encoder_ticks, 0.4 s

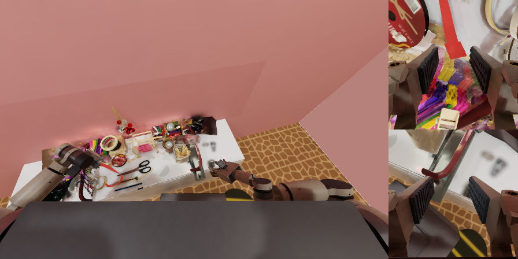R joints 132 -77 -7 106 4 -71 -118, 344 -111 165, 44 37 -82, 64 -76 0, 40. L joints -88 -67 112 -103 -7 84 103, 382 567 77, 13 16 -98, -78 62 0, 36. Base. Head 0 58. Camera 129 -2 878, 53 -1 -85, 0 -100 0
3547,1167,1973,3249,2092,1245,711,40,1043,1286,3321,875,1974,3008,3215,36,0,0,2048,2048,2707

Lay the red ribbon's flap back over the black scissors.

3547,1167,1973,3249,2092,1245,711,40,1044,1286,3322,875,1975,3007,3215,22,0,0,2048,2048,2707
